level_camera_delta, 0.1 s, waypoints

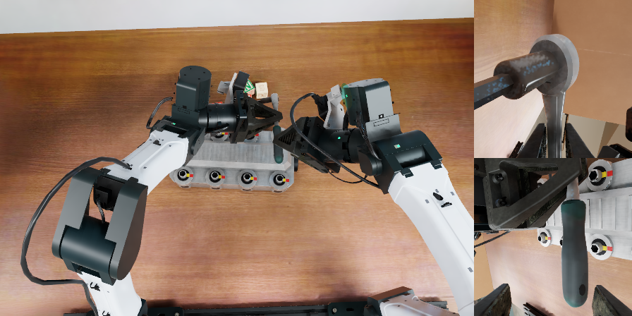R 85 672 277, -69 67 28, 66 74 -13, 53. L 67 716 358, 97 22 11, 21 -97 12, 11. Camera 892, -1 94 35, 100 1 0

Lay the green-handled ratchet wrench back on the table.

R491492517516494432501 L500497501500499500489
